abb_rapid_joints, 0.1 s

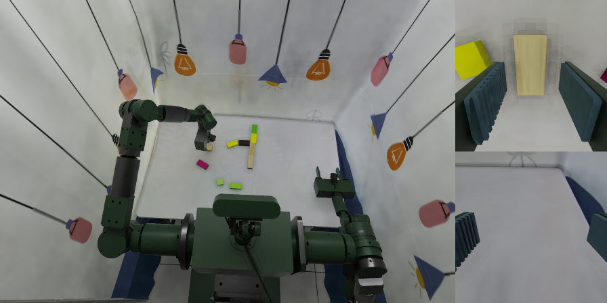R joints 75 -73 -74 -135 22 54 2, 397 -407 57, 93 -1 -37, -1 -100 0, 86. L joints 156 -97 52 78 44 49 44, 518 178 42, 0 0 -100, -99 16 0, 43. Camera -145 34 1211, 47 2 -88, 5 -100 0
T_ROB_R: MoveAbsJ [74.8,-73.0,-74.1,-134.9,21.8,53.8,1.7], vmax, fine, tool0;
T_ROB_R: g_MoveTo 85.8;
T_ROB_L: MoveAbsJ [155.6,-96.6,52.2,78.4,43.7,49.5,44.4], vmax, fine, tool0;
T_ROB_L: g_MoveTo 42.7;

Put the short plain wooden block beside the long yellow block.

T_ROB_L: g_MoveTo 42.9;
